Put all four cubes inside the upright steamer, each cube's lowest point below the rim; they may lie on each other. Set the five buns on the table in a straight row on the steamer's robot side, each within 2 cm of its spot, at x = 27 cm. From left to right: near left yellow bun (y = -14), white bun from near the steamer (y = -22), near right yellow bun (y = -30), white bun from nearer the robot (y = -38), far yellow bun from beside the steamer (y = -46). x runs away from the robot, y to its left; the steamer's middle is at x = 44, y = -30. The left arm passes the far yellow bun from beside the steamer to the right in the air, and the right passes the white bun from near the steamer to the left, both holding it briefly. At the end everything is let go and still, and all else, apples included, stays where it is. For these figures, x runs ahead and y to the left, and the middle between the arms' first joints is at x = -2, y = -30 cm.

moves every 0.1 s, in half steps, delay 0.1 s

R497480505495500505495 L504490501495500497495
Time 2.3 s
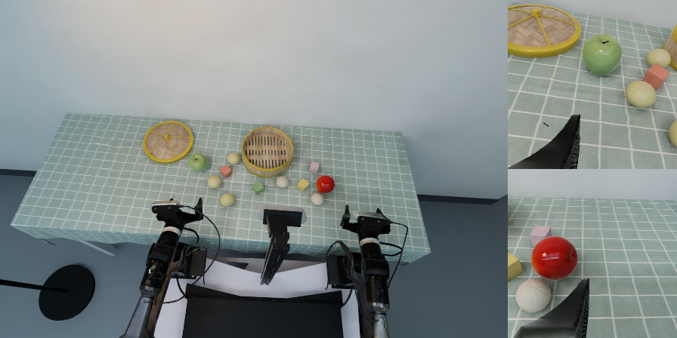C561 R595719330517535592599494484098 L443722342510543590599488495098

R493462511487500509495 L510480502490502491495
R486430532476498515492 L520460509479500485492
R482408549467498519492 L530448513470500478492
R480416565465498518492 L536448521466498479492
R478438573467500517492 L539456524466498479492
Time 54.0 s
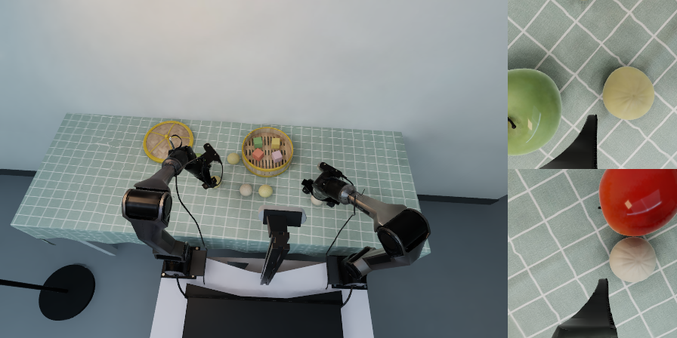C561 R564735349517595524582499443072 L460737371523596518556502417075

hold
hold
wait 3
R501514504 L501514502
R502528509 L505526505
R506552518 L512552509
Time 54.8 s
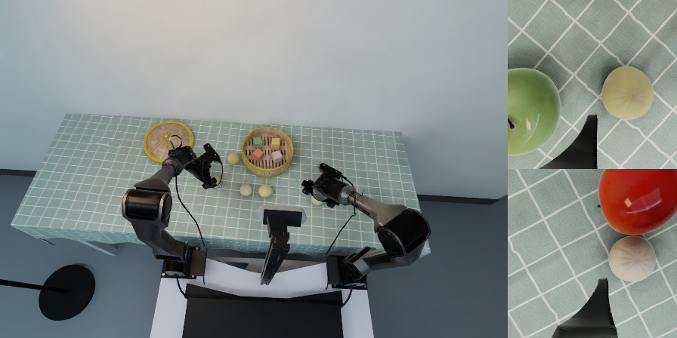C561 R564736349517595525583500444072 L460737371523596518556502417075

R509574523 L517574516
R510564519500500500500 L515566514
R510554517 L514556512
R511550515 L514550512
R510540511 L512540509
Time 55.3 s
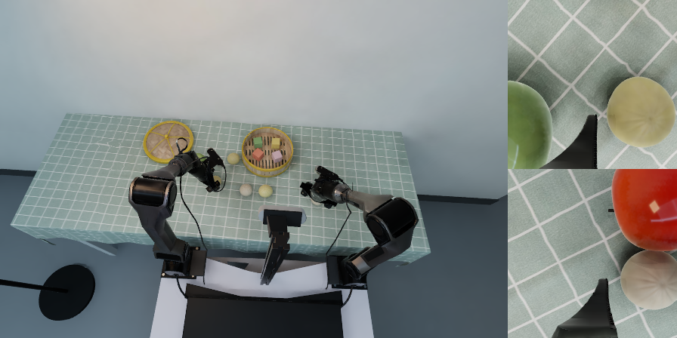C561 R565747353517595526583500445072 L462748372524596518557501418075

R509528506 L509530506
R507516504498502500495 L505518503502502500495
R508512502499502498495 L503512503500502500495
R506510499499502498492 L504510501500502502492
R507508498497504497492 L502508500500502502492
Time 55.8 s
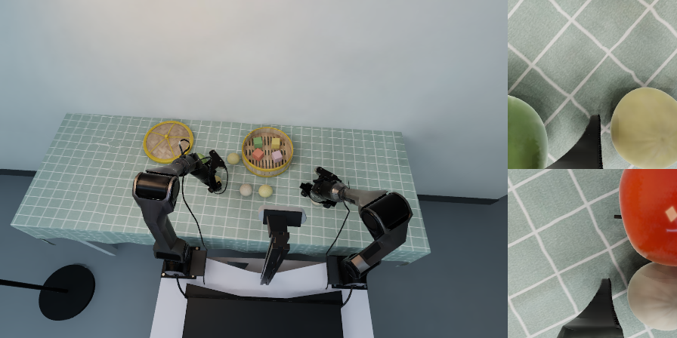C561 R565750354516595527584501445066 L463752373524595518556502417069

R505508497496502499492 L502508500500502502492
R505508497496502499492 L501508502500502502492
R504506499498502500492 L501506502500502502492
R502504499498502500492 L501504502502502500492
R497492497500502500492 L501492502502502500492
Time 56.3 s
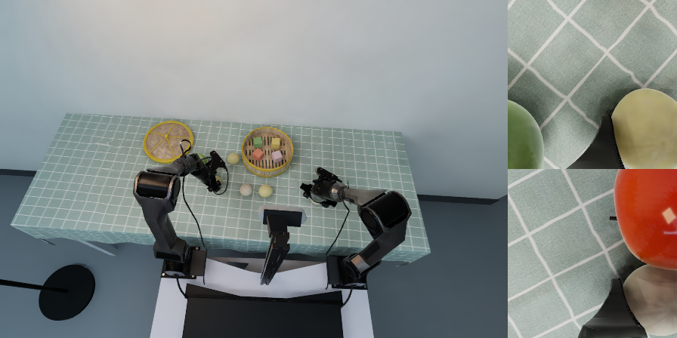C561 R566751354517595526583500444052 L463753373524596518556501417054

R495482495500500500492 L502482500500502500492
R482448489500500500492 L509446496500500500492
R471416485500500500492 L514410493502500500492
R465412490500498500492 L516408492502500500492
R471426493500498500492 L514424491500500500495
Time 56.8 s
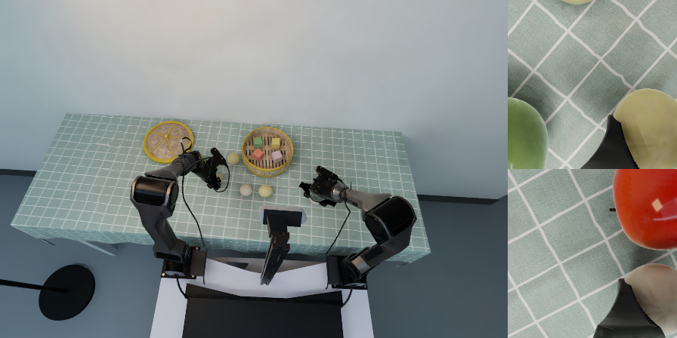C561 R563745352517595525582500443042 L465746373523596518555502417046

R483454496500498500495 L508456492498500500495
R492474498500498500495 L503474495500500500506
R496484501502498500506 L500486498
R495486503 L500488502
R495486503 L500488502
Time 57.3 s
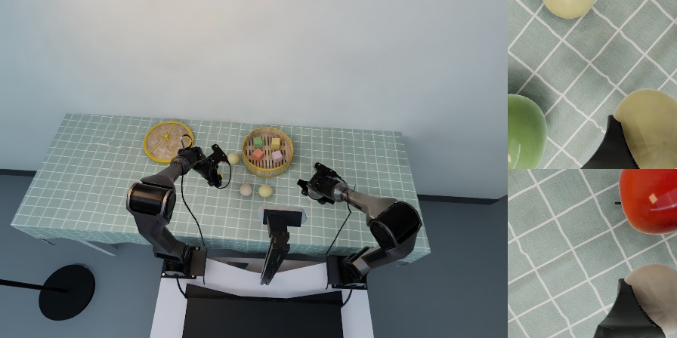C561 R561739351518596524582499443042 L466740371523596517555502417045

R495486503 L500488502
R497488503 L500490502
R498492501 L500492502
R500496502
R500500500
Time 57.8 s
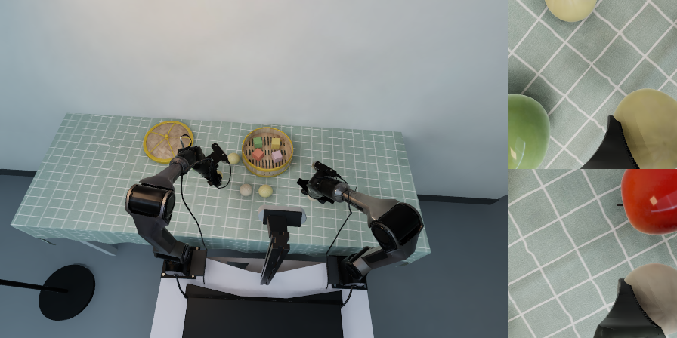C561 R560737352517595525583500444042 L466738372523596518555503417045

hold
hold
R484506506 L510512494
R466512512498498500500 L522522487
R443520521 L537540476
R432524527500500500500 L544552472500500498500
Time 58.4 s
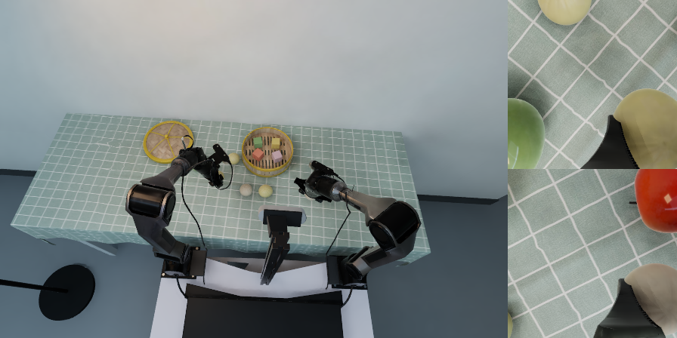C561 R558737353516595526584501445042 L468738371523596518555503416045

R427526528 L548560471
R427530530 L536558478
R427534530502504500500 L524554485
R429536528 L513552491496494501500
R447548522499506498500 L506542491
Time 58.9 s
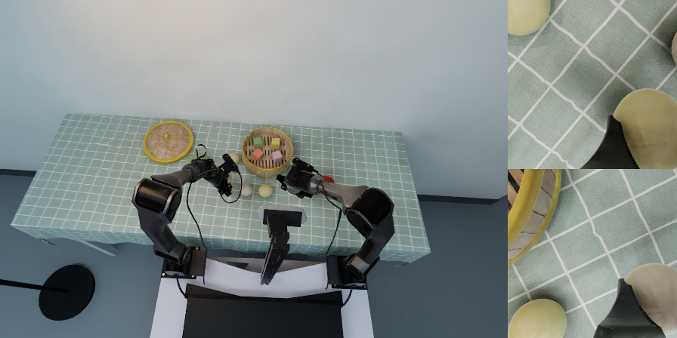C561 R541743359515595526584502446042 L476748367524595519554503416045

R465560516495506495500 L504534493
R486552509497504495500 L501522494498498500521
R495538503 L501518494498498500521
R497520503502502500522 L499514494498498500512
R497512503502502500522 L498516491
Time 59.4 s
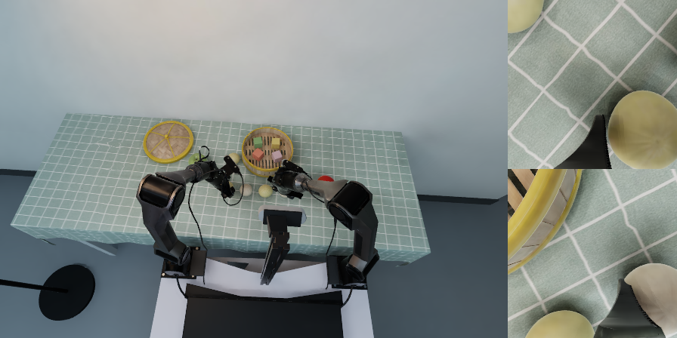C561 R535751361519595524583498444046 L477751367524595519555503417065

R500510502500500500512 L497506489
R500512502 L497498489
R498500500 L498472510500500500500
R498490500 L498448526502504499500
R499486498 L499448529
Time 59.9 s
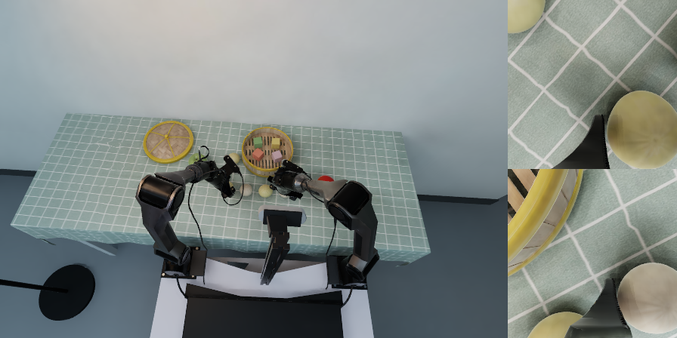C561 R535751361519595524583498444063 L477751367524595519556503417066

R495480497504490507500 L499452545500506502509
R495476495507480514500 L500456558497506505509
R496478493506476516500 L500462560494508507500
R493484494508474516500 L499472562491508510500
R495486495508472516500 L500478566489508512500
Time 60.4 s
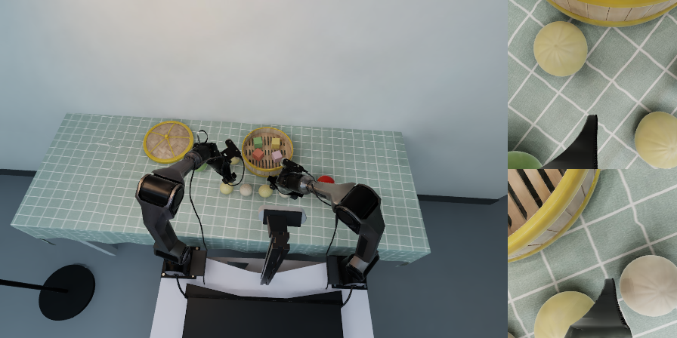C561 R534746361511595529587504451063 L478739378524595519551504414075

R497490497509474514500 L501482564491508512500
R497490497511474515500 L500488568491508512500
R497488497513472515500 L501492572490508514500
R497488497511476513500 L499496564490506514500
R495486497515472514500 L497510547491504512500
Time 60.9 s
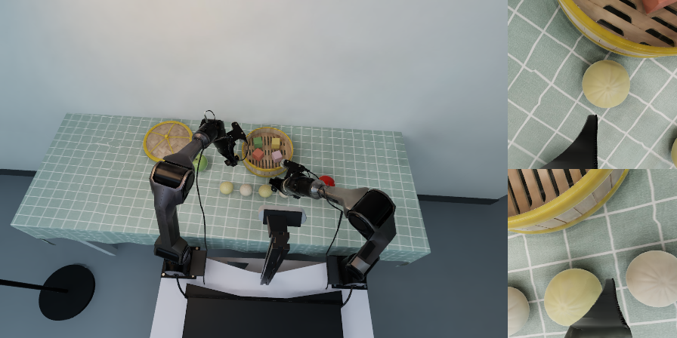C561 R532743360494593537594517471063 L481734394518597513545504411075

R493484496519468515500 L496522532491502510500
R491480496523464516500 L496522517492500506500
R488478497525462516500 L494516507495500505500
R486478497527462515500 L494508501
R486478497530464513500 L494506499
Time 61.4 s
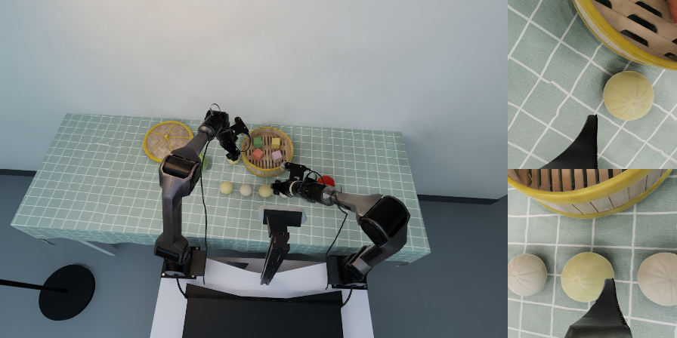C561 R530739359475586545596529498063 L481736400514599509543502410075

R486478497532466512514 L494504501
R488476497535466510514 L496504501
R488474497537466507507 L496504501
R486474497540466506500 L496504499
R488474499542470504500
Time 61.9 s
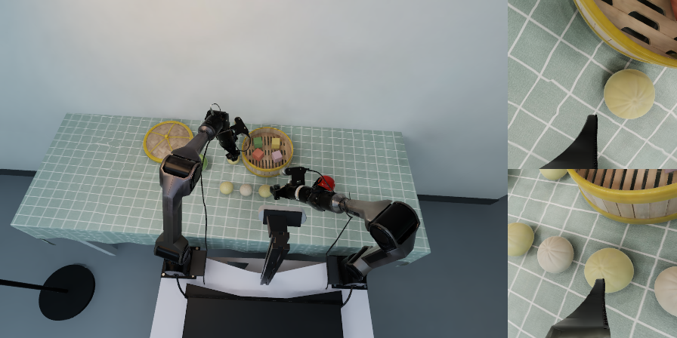C561 R527735358457573553590532529076 L480737400513599509543502410075

R490474500542472506500
R490472500542474504500
R490470500542476504500
R488470499545476501500
R490470498545478501500
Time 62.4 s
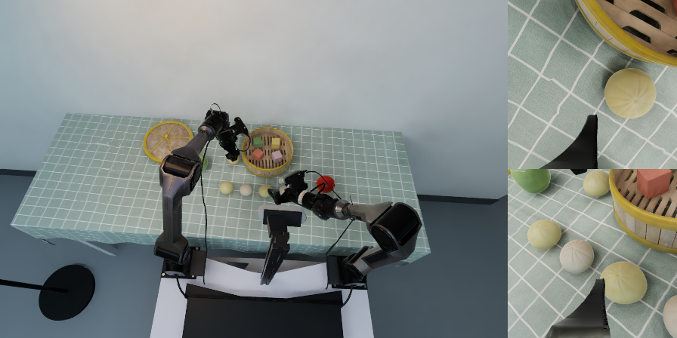C561 R524731357445558560582523553076 L480737400513599509543502410075

R490472498546480499500
R491478496546482497500
R491480496546482497500
R491478496547484495500
R491478494542486496500
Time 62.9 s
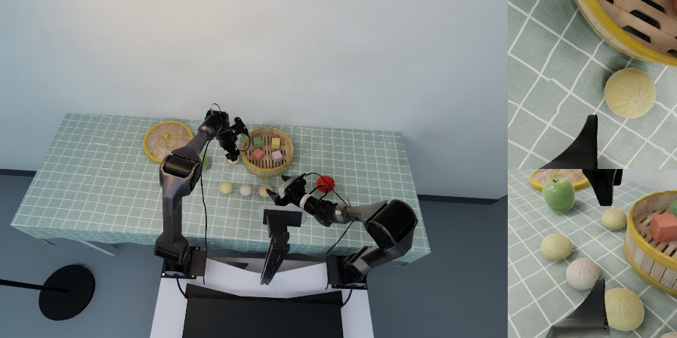C561 R521725356435538566571500570076 L480737400513599509543502410075

R491480494538490495500
R495484495534492496500
R497486495525494498500
R497486495518496500500
R498486493516498502500
